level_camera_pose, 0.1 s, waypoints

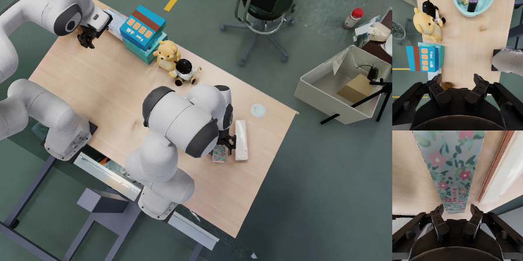R 112 1429 262, 4 78 -62, 99 -11 -7, 72. L -371 1147 664, 2 100 1, -53 2 -84, 85. Camera 1468, 0 97 25, 100 0 0
R528857315504578438599489493072 L407787416502600501447502416085

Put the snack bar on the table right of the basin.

R521837322509584446599485493072
